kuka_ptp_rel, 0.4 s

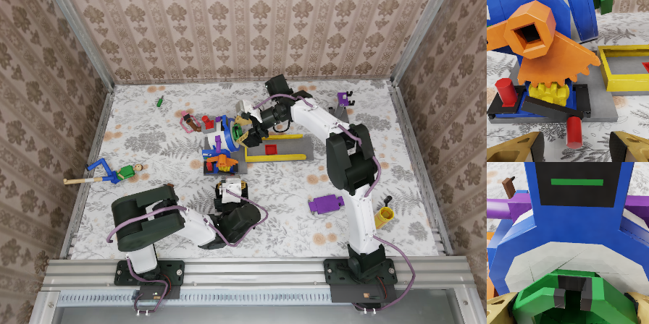R joints 25 128 106 -40 -57 -55, 403 39 139, -13 87 -48, 99 12 -5, 62. L joints -69 101 29 36 -67 -34, 254 63 72, 97 3 -25, 3 -100 -1, 42. Camera -158 1 948, 49 3 -87, 0 -100 -3

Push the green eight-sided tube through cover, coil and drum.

R: PTP_REL {A1 -0.53, A2 0.13, A3 0.74, A4 -1.78, A5 -0.22, A6 -0.60}
R: GRIP(75.1)
L: GRIP(41.8)
